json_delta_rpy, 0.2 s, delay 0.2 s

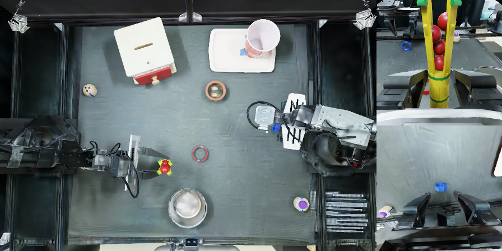R 64 -282 72, 1 7 -100, 99 -15 0, 61. L -54 69 132, -10 -98 -17, -99 10 0, 29. Camera 3 -6 849, 8 1 -100, 0 -100 -1

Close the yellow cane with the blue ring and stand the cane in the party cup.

{"right": {"position": {"x": -0.3, "y": 0.7, "z": -2.8}, "rotation": {"roll": -3.2, "pitch": 0.4, "yaw": 0.1}, "grip": 1.00}, "left": {"position": {"x": -0.4, "y": 0.4, "z": -0.3}, "rotation": {"roll": 0.2, "pitch": 0.0, "yaw": -0.2}, "grip": 0.00}}
